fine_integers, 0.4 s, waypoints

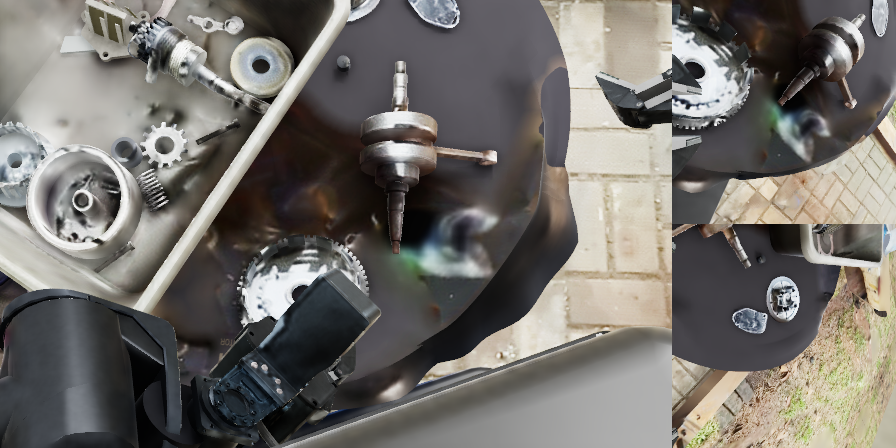R 362 -307 173, 71 31 -64, 47 -88 10, 107. L 207 18 83, 25 -48 -84, -90 -43 -2, 32. Camera 157 22 797, 20 -7 -98, -31 -95 0
36186,-30675,17305,-26385,-7297,-12766,10660,20698,1791,8313,23336,-14857,7060,3164

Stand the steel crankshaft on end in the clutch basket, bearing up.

36185,-26958,15590,-24908,-13816,-9930,10660,20376,12126,13435,21594,-14514,8518,3194
